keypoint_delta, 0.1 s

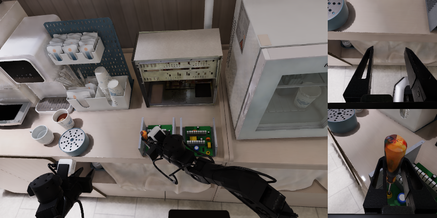R -147 697 360, -74 24 62, 65 2 76, 20. L -343 677 237, 6 58 81, 100 0 -7, 38. Camera 845, -9 82 57, 99 12 0

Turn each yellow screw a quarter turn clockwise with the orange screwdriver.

R478495480547501553527500516 L500500500504500500495500501
